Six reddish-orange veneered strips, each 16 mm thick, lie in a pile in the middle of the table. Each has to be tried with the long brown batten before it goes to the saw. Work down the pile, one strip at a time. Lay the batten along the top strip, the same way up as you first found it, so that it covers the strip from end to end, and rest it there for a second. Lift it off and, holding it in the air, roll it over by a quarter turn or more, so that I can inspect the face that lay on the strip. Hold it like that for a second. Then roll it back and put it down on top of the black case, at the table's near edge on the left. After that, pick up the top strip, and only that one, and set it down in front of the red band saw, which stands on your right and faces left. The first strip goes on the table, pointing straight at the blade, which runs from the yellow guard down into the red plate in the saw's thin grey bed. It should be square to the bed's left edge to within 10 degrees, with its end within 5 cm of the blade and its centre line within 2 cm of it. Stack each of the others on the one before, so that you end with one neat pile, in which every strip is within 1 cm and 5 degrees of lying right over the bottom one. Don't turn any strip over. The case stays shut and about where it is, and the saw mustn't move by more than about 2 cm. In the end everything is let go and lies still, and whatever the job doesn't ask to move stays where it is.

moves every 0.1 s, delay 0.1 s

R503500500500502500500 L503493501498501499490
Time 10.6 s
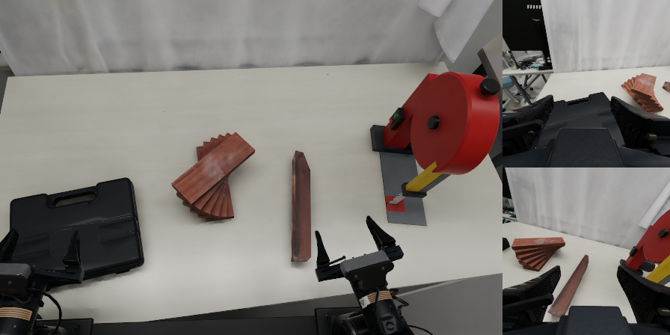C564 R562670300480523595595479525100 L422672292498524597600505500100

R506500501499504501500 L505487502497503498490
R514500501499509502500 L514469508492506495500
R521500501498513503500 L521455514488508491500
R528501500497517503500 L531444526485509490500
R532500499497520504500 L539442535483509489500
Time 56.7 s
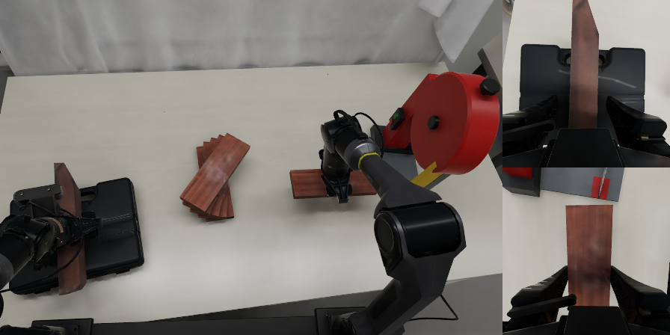C564 R573698334523597499505498400070 L420700303490594534597501526085

R528540496502507499490
R513542498502503500490
R504531499
R501522499
R500511499
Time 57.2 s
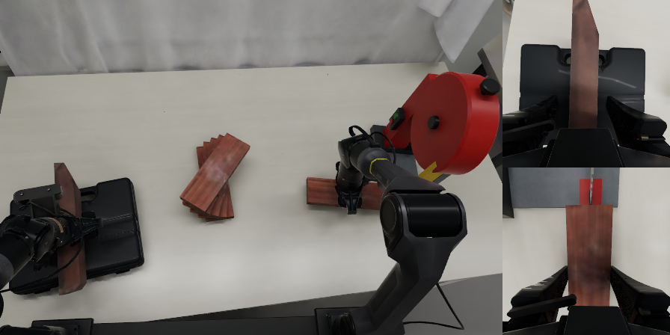C564 R583712334523597499495500400070 L420700303490594534597501526085

R500505499
R501502498
R500502497
R500502497
R500502497
R500501498
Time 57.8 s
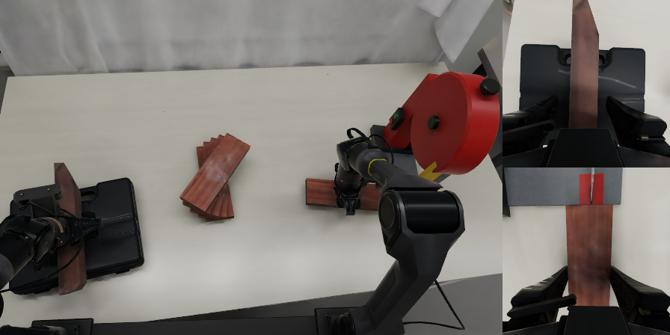C564 R583714334523597500495501400070 L420700303490594534597501526085

hold
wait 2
R500502500
R500505500
R500507500
R500508500
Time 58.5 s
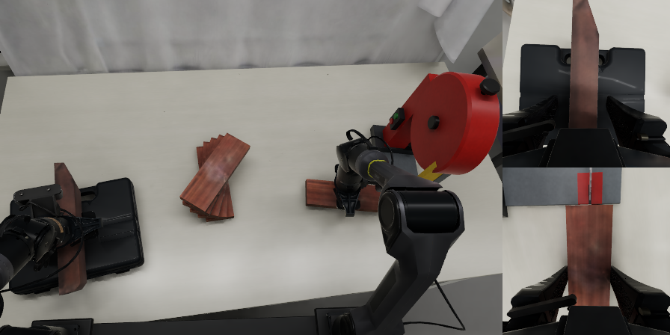C564 R583715333523597500494501400070 L420700303490594534597501526085

R500508500
R500508500
R500509500
R500509499
R500500500
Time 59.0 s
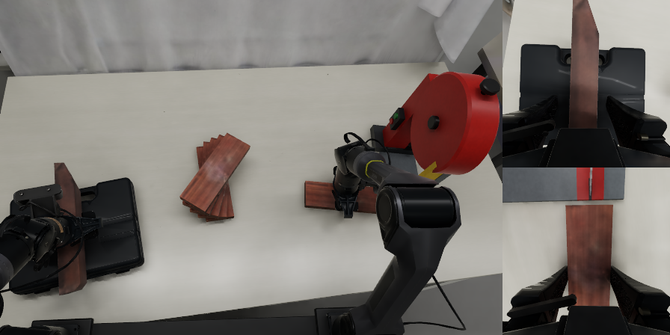C564 R583718334523597500494501400070 L420700303490594534597501526085

R500500500
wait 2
R500501501500500500530 L500499500500499500460
R500501501500500500530 L500500500500499500460
R500500501501500500522 L500500500500499500460
L500500500500500500470
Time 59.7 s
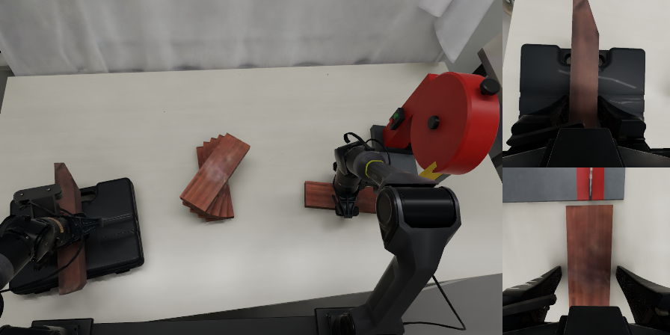C564 R583718334523597500494501400098 L420700303490594534597501526045

L500500500500500500481
L500500500500500500481
L500500500500500500481
R500494499
R500488499
R499472499499500501500 L500492500
R498457499 L500484500
